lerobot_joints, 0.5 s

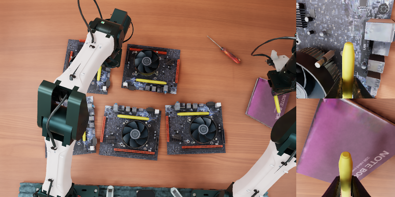R joints -22 135 115 -84 10 -30, 358 -426 71, -29 -7 -96, 16 -99 3, 10. L joints -18 139 116 -71 -20 -14, 451 171 49, 4 34 -94, -5 -94 -34, 10. Camera 148 1 863, 21 0 -98, 4 -100 1
{"right_j1.pos": -21.8, "right_j2.pos": 134.8, "right_j3.pos": 115.3, "right_j4.pos": -84.5, "right_j5.pos": 10.3, "right_j6.pos": -29.6, "right_grip.pos": 11, "left_j1.pos": -17.8, "left_j2.pos": 139.0, "left_j3.pos": 116.3, "left_j4.pos": -71.0, "left_j5.pos": -19.8, "left_j6.pos": -13.9, "left_grip.pos": 11}

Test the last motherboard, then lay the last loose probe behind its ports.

{"right_j1.pos": -21.8, "right_j2.pos": 134.8, "right_j3.pos": 115.3, "right_j4.pos": -84.5, "right_j5.pos": 10.3, "right_j6.pos": -29.6, "right_grip.pos": 0, "left_j1.pos": -17.4, "left_j2.pos": 141.9, "left_j3.pos": 116.7, "left_j4.pos": -69.9, "left_j5.pos": -19.7, "left_j6.pos": -13.8, "left_grip.pos": 0}
